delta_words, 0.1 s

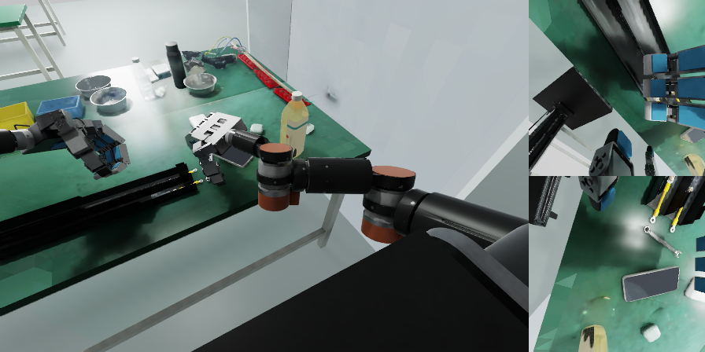R -136 529 531, 27 96 1, 22 -5 -97, 142, tips -102 -34 149, -164 -201 127, -134 -219 125, -105 -237 123. L -374 439 427, 42 75 -51, -17 62 77, 32, tips -100 66 135, -97 112 133, -69 124 130, -41 137 124. Base. Head -26 47. Camera 616, 0 73 68, 100 0 0

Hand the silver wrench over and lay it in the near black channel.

R down 5 away 1 tipaway 0t500500500i500500500m500500500r500500500 L right 0 open 2t500500500i501499499 B500500500
